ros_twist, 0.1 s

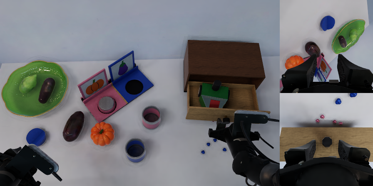R 319 -268 91, 78 -8 -62, 9 100 0, 49. L 192 320 193, 64 12 -76, 51 68 53, 38. Camera 3 2 855, 49 1 -87, -1 -100 -2

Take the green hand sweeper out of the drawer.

right_twist: {linear: {x: -0.008, y: 0.012, z: 0.152}, angular: {x: -0.02, y: -0.25, z: 0.40}}
right_gripper: {position: 0.050}
left_twist: {linear: {x: 0.000, y: 0.000, z: 0.000}, angular: {x: 0.00, y: 0.00, z: 0.00}}
left_gripper: {position: 0.038}
